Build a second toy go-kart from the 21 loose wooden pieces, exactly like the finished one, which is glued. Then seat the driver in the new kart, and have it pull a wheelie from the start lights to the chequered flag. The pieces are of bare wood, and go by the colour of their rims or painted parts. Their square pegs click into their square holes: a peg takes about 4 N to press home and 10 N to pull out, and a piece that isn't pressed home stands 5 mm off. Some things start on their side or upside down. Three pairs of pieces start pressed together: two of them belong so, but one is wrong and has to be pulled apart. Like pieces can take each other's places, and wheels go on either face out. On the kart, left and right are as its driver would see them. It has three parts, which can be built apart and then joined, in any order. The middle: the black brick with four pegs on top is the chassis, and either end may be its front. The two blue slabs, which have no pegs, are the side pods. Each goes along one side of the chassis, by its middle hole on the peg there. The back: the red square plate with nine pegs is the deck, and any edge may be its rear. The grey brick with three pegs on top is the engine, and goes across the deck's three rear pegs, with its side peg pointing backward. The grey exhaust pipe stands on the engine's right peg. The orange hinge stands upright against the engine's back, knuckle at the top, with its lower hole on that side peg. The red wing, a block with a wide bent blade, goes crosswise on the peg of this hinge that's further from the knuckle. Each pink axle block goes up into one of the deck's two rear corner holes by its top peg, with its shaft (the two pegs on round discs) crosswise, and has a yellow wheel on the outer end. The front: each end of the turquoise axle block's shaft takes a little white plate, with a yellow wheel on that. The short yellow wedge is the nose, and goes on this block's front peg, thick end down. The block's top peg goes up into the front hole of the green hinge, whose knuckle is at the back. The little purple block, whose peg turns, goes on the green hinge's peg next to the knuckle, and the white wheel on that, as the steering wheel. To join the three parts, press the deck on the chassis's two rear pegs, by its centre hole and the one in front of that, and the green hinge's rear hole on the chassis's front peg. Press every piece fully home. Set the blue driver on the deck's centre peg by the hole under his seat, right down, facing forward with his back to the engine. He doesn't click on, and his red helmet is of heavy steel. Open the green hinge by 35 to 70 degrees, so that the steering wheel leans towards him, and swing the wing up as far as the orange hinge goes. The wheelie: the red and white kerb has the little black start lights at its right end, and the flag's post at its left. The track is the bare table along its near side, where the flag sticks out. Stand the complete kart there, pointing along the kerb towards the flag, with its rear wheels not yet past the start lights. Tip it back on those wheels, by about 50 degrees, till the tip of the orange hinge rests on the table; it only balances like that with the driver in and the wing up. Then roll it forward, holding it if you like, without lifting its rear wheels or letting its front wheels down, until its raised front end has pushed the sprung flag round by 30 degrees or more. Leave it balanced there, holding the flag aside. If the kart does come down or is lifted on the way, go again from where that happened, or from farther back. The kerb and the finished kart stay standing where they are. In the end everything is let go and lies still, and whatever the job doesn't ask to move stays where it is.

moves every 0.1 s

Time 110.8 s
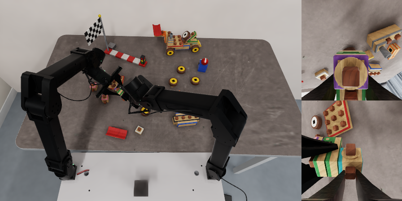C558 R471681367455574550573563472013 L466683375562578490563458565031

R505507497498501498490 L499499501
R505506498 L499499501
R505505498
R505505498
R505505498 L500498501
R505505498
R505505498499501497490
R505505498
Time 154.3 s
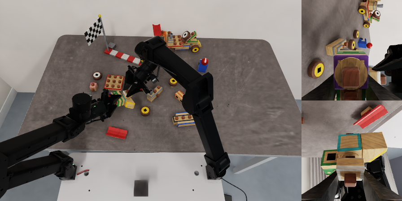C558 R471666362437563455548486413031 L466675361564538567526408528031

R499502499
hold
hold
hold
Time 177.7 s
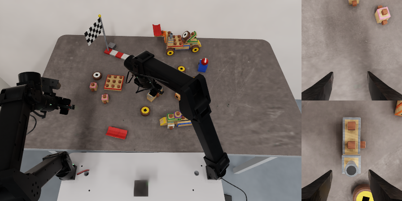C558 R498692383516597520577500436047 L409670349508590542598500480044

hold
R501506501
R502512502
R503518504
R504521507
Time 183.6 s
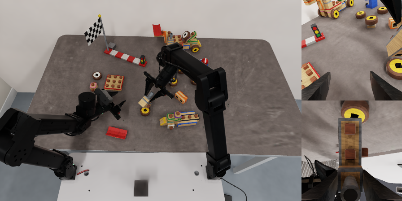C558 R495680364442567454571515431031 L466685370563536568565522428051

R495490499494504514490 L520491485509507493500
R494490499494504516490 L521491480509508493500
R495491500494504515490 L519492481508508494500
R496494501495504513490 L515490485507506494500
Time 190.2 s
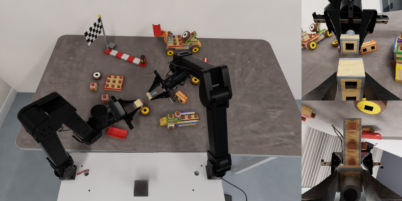C558 R497679367417536457553527420031 L486683360579515559555526421031

R499501496 L503492499503502498490
R500501498 L502495499
R501502499 L501496500
R501502499 L501497499
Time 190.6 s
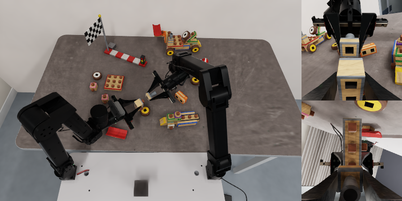C558 R496679367417535457553527420031 L486682360580514559554527420031

R501503499 L501497499
R501502499 L501497500
R501502499 L501498500
R501502499
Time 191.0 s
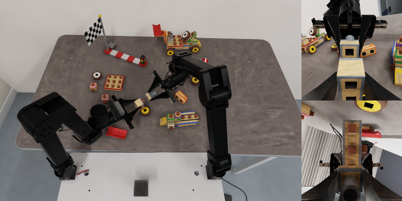C558 R496679367417536457554527420031 L486682360580513558554527420031

R501502499
hold
hold
hold
R501503499500498497490 L499495502
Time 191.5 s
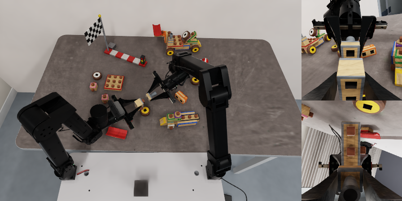C558 R496680366418537456555527421031 L486681360580512558554527420031

R501505498500497495490 L497490503500499500490
R498511492501494491490 L490492510499496500490
R494516488502491488490 L483497516499493501490
R491519485503490485490 L476499522499490501490
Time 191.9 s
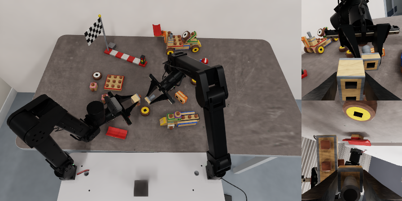C558 R495683364426545451563523426031 L483678363578512562557527423031

R492520485504490483490 L473498524499489501490
R496513493503494488490 L482500515499493500490
R496513495504495489490 L481500514499493500490
R496517493505494486490 L475499519499491500490
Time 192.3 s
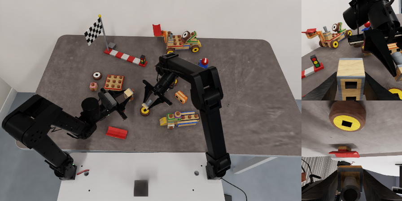C558 R493690359442561446575513435031 L473677371569512571566528431031

R496513494504495489490 L480499515499492500490
R496512496505496489490 L479500514499492500490
R496515497507496486490 L473500517499491500490
R496512497505496489490 L479500513499493500490
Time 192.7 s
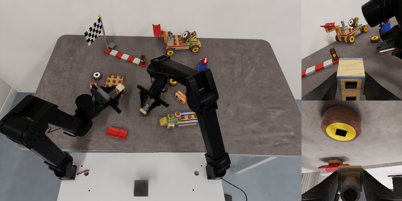C558 R490695356457573447581506442031 L463677378561512579574528439031

R495511497506496489490 L479499512499492500490
R497514498508496486490 L472499514500490500490
R497510499507497489490 L478499511500492500490
R495510499508497490490 L477499511500492499490
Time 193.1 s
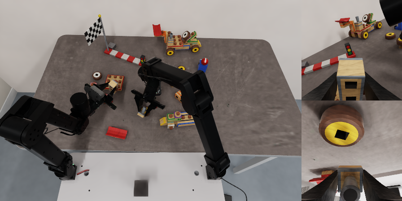C558 R489699354470582451585499448031 L455676382552512584580528446031

R496511502511497487490 L470499513499491499490
R496509502509498490490 L477498510499493499490
R494508502509498490490 L477499508499493499490
R494509504512498488490 L471499509499491499490
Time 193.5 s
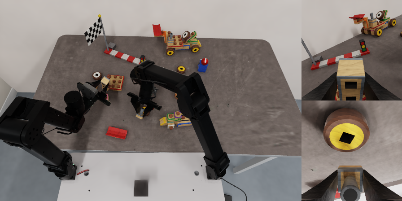C558 R487702353484590460587494451031 L444675386544512589585528455031

R495507502510498491490 L477500507499492500490
R493506503511499492490 L476500506499492500490
R494507507514499490490 L468500508499490499490
R494505505512499492490 L476500506500492499490
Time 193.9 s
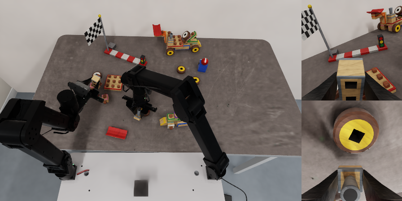C558 R484704353496596473588491454031 L434675388533512594589528465031

R491504504513500493490 L476500505500493499490
R491503507516500492490 L468499505500491499490
R493502507513500494490 L475498504499492499490
R490501506514500494490 L476498503499492499490
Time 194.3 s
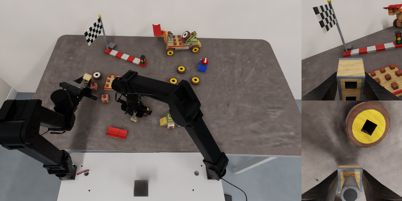C558 R480705353504599488589491455031 L424675390524512596592528474031

R488500508517501493490 L469499503499490500490
R490500506514501495490 L475500502499492500490
R489500505513501497490 L476500501500493499490
R489499508515501497490 L474500500500492499490
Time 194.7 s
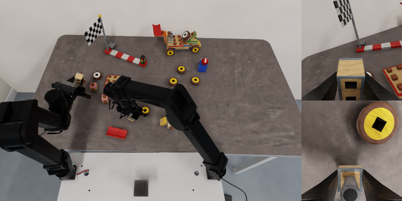C558 R476705354510599504589493454031 L413675390513513598595528484031

R489499507515501497490 L476499500500493499490
R489502505512501498490 L480499499500494499490
R492505506510501499490 L483499499500495499490
R494505506509501499490 L486499499500496499490
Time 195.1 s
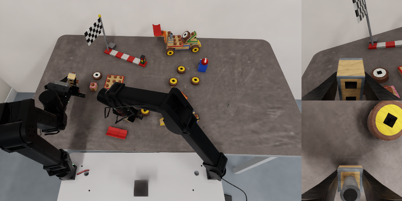C558 R472706354512598517589497455031 L406674389505512599596528491031

R495505505507501499490 L489499499500497499490
R497504504505502499490 L493499499
R499505504504502500490 L494500500499498499490
R500506505503501500490 L494500500499498499490
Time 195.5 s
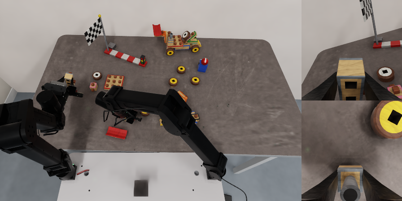C558 R472708354513597520589498454031 L403674389503512599596528494031

R500507505 L493500499499497499490
R500507504 L492500499500497499490
R501507504 L493501499
R500504504 L496500500
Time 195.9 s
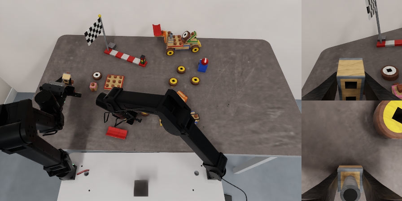C558 R471710354512597520589498454031 L400674389501513599596528496031

R500502504 L498499500
R501501504
R501501504
R501501504
R501501504
R501501503
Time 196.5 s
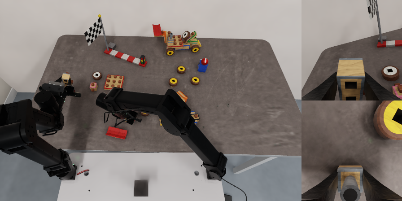C558 R472711354513597521589498454031 L400674389500512599596528496031

R501501502
R500501502
hold
R500501501501501500514
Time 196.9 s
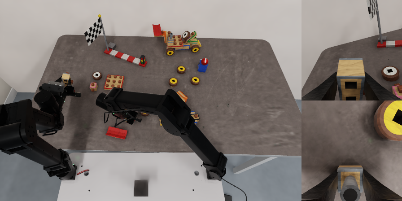C558 R472711355513597522589499454031 L400674389500512599596527496031

R500501501500501500514
R500500500500500500511
hold
R499498499
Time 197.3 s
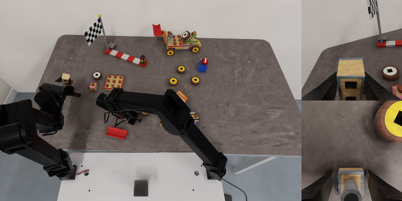C558 R472711355513597522588499453043 L400674389500512599596527496031

R499498499
R499498499
R498489497 L499494492501502502490
R496479494 L499488484501504504490
R495469499496499503500 L515487487502508506490
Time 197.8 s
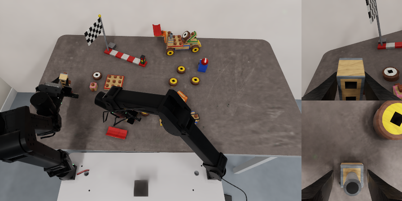C558 R470706354512597522589500454043 L400670385502510599595530495031

R496466506493499505500 L531491494502510507490
R500473508492499505500 L531494497501509506490
R503478511492498506505 L530495500502506506490
R502479514490496508505 L533496502502505506490
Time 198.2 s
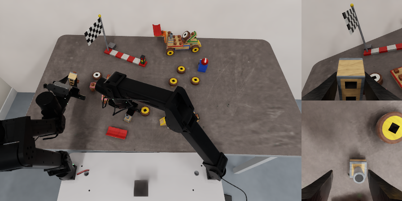C558 R469695359503599514589503455047 L413667385514508599592536484031

R500477518490496510500 L535495503503505505490
R503478519491496510500 L534494502503504505490
R504482516491495510500 L534493501503503504490
R504483516492495511500 L534493500503503504490
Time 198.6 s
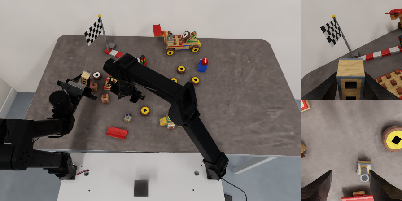C558 R471686367489599503590511458048 L428665385521506598589541478031

R505483517494495512500 L534494498503503504490
R506483518495494513500 L534495497503503503490
R505483518495494513500 L533495496504503503490
R505483519497494514500 L533494495504503503490
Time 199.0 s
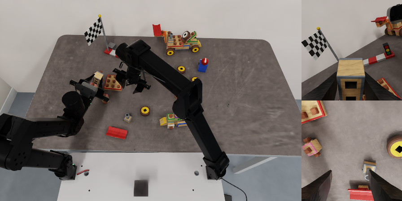C558 R473678375473596497589523461048 L442664384527504596585545474031

R507485518498494514500 L534493493504503502490
R507485519499495514500 L533494493504503502490
R505482519501495514500 L533495492503502502490
R505482518502495514500 L534496491503502501490
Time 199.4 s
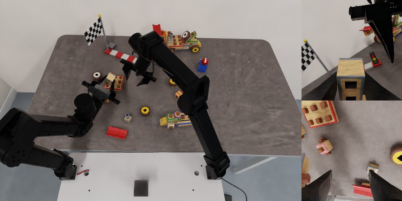C558 R477673382459591494586536464048 L457663380533502594583547470031

R505484517502495514500 L533497490503502501490
R501490513502496511500 L529500494503501501490
R497495508502497507500 L525501497
R495498504502497505500 L520502499502500500490
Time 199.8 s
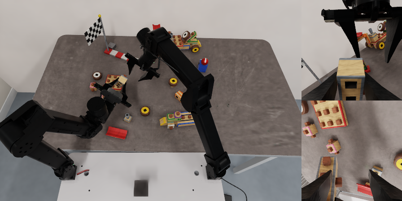C558 R479670387451587493583545467048 L468664378535501594582549469031

R495499503501497505500 L515501499
R496499503501498504500 L511500499
R497499503501499503500 L509501501
R498499502 L507503502
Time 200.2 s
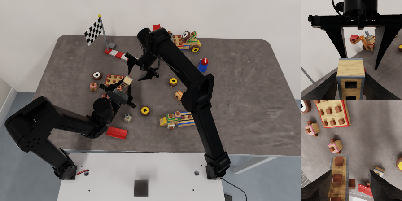C558 R478671387448585493582547469048 L474665378536500593582549469031

R498499501 L506504502
R498498501 L506503501
R497498501 L506502501501500501490
R498498501 L506502501
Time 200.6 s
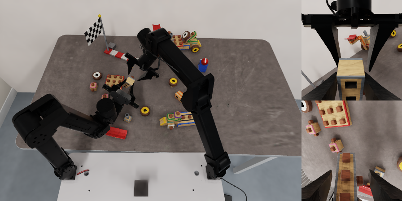C558 R478671387448585493582548469048 L476666379536500593581549469031

R499498501 L504502501
L502501501
hold
hold
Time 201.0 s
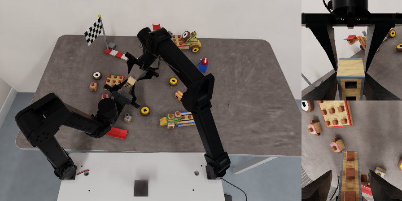C558 R478670388447584493582549470048 L477667379536500593581549469031

hold
hold
hold
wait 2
R496506500499500500500
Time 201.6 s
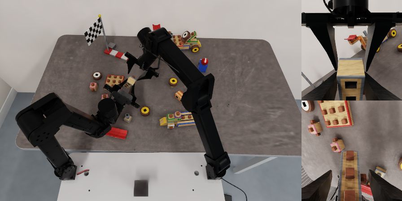C558 R478670388447584493582549470048 L477667379536499593581550469031

R493511501499501501500
R491514501
R490512500
R491507500
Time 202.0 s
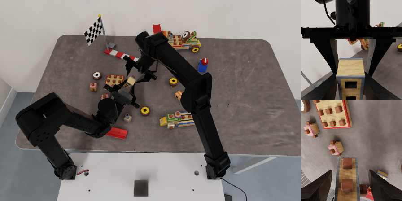C558 R476675388447584492582549469048 L477667379536499593581550469031

R492505500
R495503500
R496504500
R496505500
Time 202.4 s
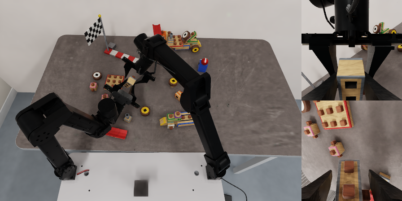C558 R474677388446584493581549469048 L477667379536499593581550469031

R495506500
R496506500
R497504500
R498502500500501500460
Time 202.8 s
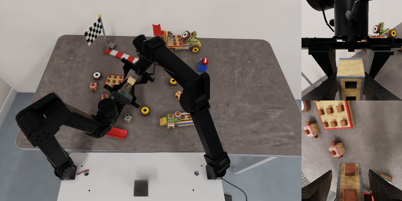C558 R473678387446584493581550469040 L477667379536499593581550469031

R498502500499501500460
R499501500500500500467
R499501500500500500470
R499501500500500500470
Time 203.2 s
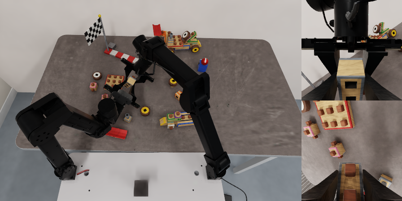C558 R472679387446584493581550469031 L477667379536499593581550469031

R499501499500500500470
hold
hold
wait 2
L500499500501500499514
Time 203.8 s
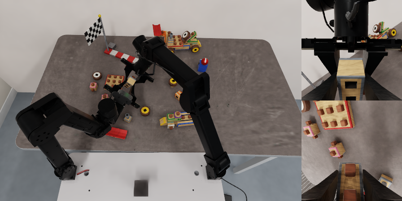C558 R472679387445584493581550469031 L477667379536500593581550469032

L500499500501500499514
L500499499501500500511
L500503499
L500504499
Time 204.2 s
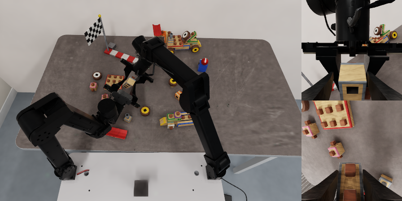C558 R472679387446584493581550469031 L477666379536498593581550470043

L500504500
L500503500
R499502504503500498490 L496502490
R498505508505499496490 L492501481
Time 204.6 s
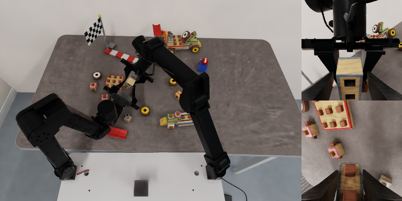C558 R472679388447584494582549470031 L476667376536500593581551469043

R496509513509499494490 L481501481498502503500
R496514513511498492490 L471503484497503507500
R497511511509498494490 L478505490497503507500
R496509514511499493490 L481514497494506510523
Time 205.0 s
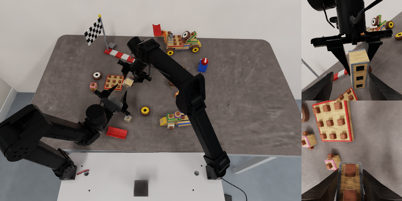C558 R470683392454588504586546477031 L466668371538505592576555466049

R495510518514499491490 L476519503491507513523
R496509514512499493490 L483516502492506510512
R495509515512499492490 L490521505490508510521
R495509519515499490490 L489526510488509511520
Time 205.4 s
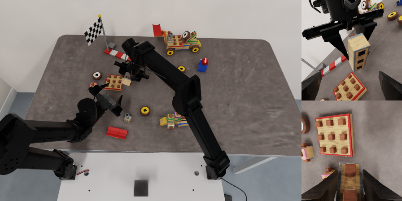C558 R468686397462591517590541484031 L459675374542522588565560454080

R494510523517500489490 L487529513486510511513
R493510521518499489490 L487530513484512510500
R493508522518500489490 L485528513483512507500
R494507522518501489490 L484527511482513505500
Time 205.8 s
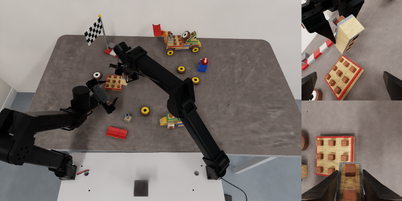C558 R465689404473589537595531493031 L452685381548544576552555435088

R494507521518502488490 L482524509482513501500
R493505520519502489490 L480522507481512497500
R493504518519502489490 L478516505482511493500
R493503518519503489490 L476511504484511489500
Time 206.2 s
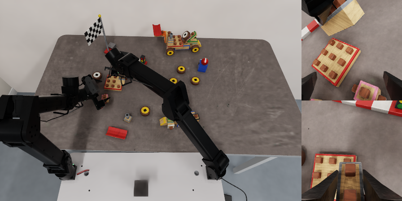C558 R462691411485581557598520497031 L441693386558557558546536419088

R495505516518504489490 L476505503486509485500
R495504514518505489490 L476500502488507482500
R495502511519505490490 L477495503491505480500
R495502508517505491490 L480493503494504481500
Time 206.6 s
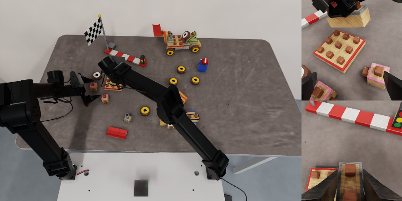C558 R460693414496570572599509496031 L431694389571552548547517413088

R497500506513504493490 L488493501496503485500
R499500505512505493490 L493495504497501485500
R499501504512505493490 L495497507498500485500
R500503503510505494490 L496498507498500488500
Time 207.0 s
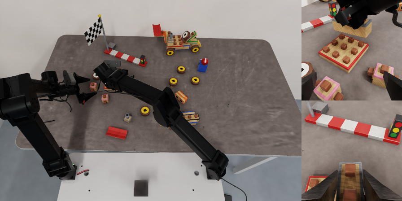C558 R458694416506557582600502492031 L426693392580539546548504412088

R499504501507503497490 L502498505499501492500
R501505501504502498490 L507499502500501495500
R502505502503502498490 L509500502500501496500
R502503502503502498490 L509500502500501497500
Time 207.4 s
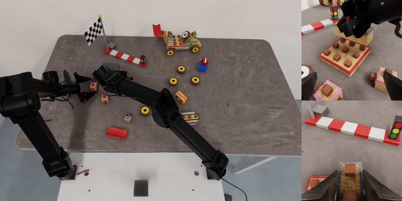C558 R457695415507553585600501491031 L428694393581536546548502412088

R502506501502502498490 L509501502499500497500
R502506501502502498490 L508501502499500497500
R502505501502501498490 L506501501
R501503501 L503501500
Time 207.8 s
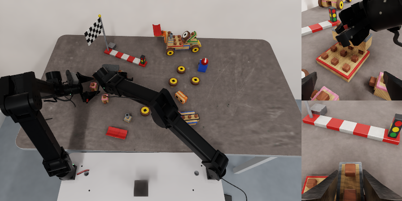C558 R457697416509552585600499490031 L430694394582535546548502412088

hold
hold
hold
R500502500
